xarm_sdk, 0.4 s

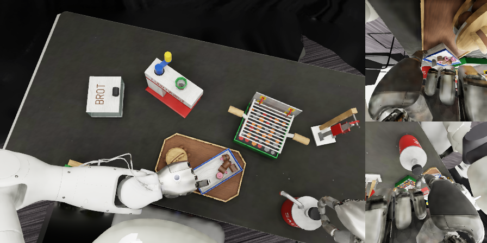R 338 -311 181, -6 25 -97, -98 -21 0, 0, tips -34 -98 191, -33 -101 193, -17 -80 100, 3 -81 93, 21 -87 83. L 314 4 43, 16 -36 -92, 71 -60 36, 26, tips -35 85 197, -33 119 197, -12 80 100, 7 81 93, 26 87 83. Camera 251 30 972, 25 9 -96, 33 -95 0
right.set_servo_cartesian([337.9, -311.1, 180.8, 179.7, 14.7, -77.7])
right.set_gripper_position(0)
right.move_thumb(-34.2, -97.6, 191.4)
right.move_index(-33.1, -100.9, 192.7)
right.move_middle(-17.2, -80.0, 99.7)
right.move_ring(3.1, -81.3, 93.5)
right.move_little(21.3, -87.0, 82.9)
left.set_servo_cartesian([314.2, 3.6, 42.6, 158.5, 9.3, 46.0])
left.set_gripper_position(230)
left.move_thumb(-34.8, 85.2, 197.1)
left.move_index(-33.0, 118.8, 197.4)
left.move_middle(-12.5, 79.7, 100.4)
left.move_ring(7.5, 81.5, 93.4)
left.move_little(25.6, 87.2, 82.6)

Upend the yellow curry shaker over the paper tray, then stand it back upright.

right.set_servo_cartesian([337.8, -311.1, 180.7, 179.8, 14.7, -77.7])
right.move_thumb(-34.3, -97.3, 191.6)
right.move_index(-33.0, -100.4, 192.4)
right.move_middle(-17.1, -79.9, 99.8)
left.set_servo_cartesian([312.5, 11.5, 126.1, 158.6, 9.1, 46.3])
left.set_gripper_position(286)
left.move_thumb(-35.5, 83.7, 197.7)
left.move_index(-33.6, 120.7, 198.1)
left.move_ring(7.5, 81.3, 93.5)
